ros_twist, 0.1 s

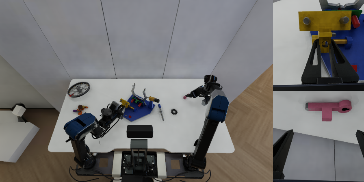R 464 -390 65, 45 29 -84, -55 84 0, 96. L 326 117 89, 81 -50 -32, -52 -85 1, 16. Camera -139 4 951, 57 2 -82, 2 -100 -1

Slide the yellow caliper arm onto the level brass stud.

right_twist: {linear: {x: 0.000, y: 0.000, z: 0.000}, angular: {x: 0.00, y: 0.00, z: 0.00}}
right_gripper: {position: 0.097}
left_twist: {linear: {x: -0.001, y: 0.003, z: 0.006}, angular: {x: 0.00, y: 0.00, z: 0.00}}
left_gripper: {position: 0.000}
